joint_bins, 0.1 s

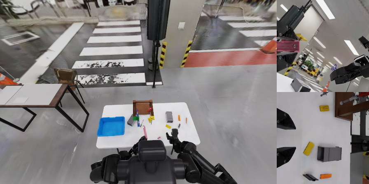R joints 34 -54 -2 -145 -74 35 -50, 345 -253 184, 70 1 -71, 2 -100 1, 39. L joints -3 40 -63 -90 -48 -14 55, 309 5 186, 67 -66 34, -13 -56 -82, 25. Camera -84 47 1376, 65 1 -76, -2 -100 -3

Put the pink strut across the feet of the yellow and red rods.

127 129 129 127 128 128 127 97 128 128 128 128 128 128 128 0
